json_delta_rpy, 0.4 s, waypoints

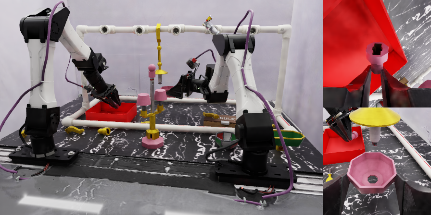R 442 -31 126, 23 97 7, 97 -23 1, 76. L 394 212 56, 47 -24 -85, 73 -43 53, 18. Camera -589 -155 383, 94 15 -31, 16 -99 0

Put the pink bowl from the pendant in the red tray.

{"right": {"position": {"x": 0.0, "y": 0.0, "z": -3.1}, "rotation": {"roll": -0.2, "pitch": 0.5, "yaw": 0.1}, "grip": 0.71}, "left": {"position": {"x": -8.4, "y": -1.1, "z": -30.6}, "rotation": {"roll": -0.1, "pitch": 2.8, "yaw": -0.3}, "grip": 0.35}}
